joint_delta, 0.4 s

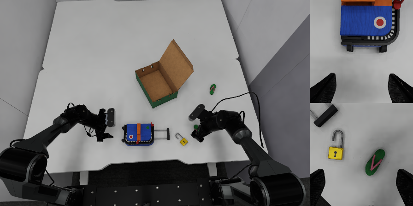R joints 6 77 -40 15 45 -51, 247 -241 125, 19 22 -96, 72 -69 -2, 85. L joints -14 95 -51 -28 45 96, 273 157 88, 2 -37 -93, -100 1 -3, 65. Camera -21 -36 939, 44 -2 -90, -5 -100 -1

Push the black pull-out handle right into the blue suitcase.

R565577464550487334500 L500502498499513502489
